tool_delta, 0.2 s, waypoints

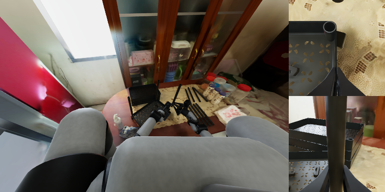R 247 538 434, -62 1 78, 78 0 62, 15. L 186 623 390, 53 71 46, 65 0 -76, 2. Base. Camera 691, 0 72 70, 100 0 0

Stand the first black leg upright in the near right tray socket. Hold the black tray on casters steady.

R493495501500501500485 L500500500500500500498 B500500500
